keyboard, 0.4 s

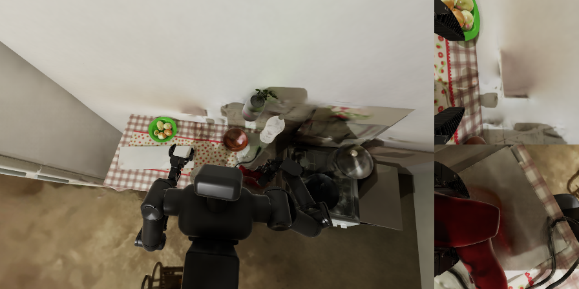R 316 1272 195, -7 99 -10, -79 0 61, 69. L -206 1196 386, 19 28 94, 98 3 -21, 105. Camera 1350, 1 95 31, 100 -1 0

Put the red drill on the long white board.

R> x41
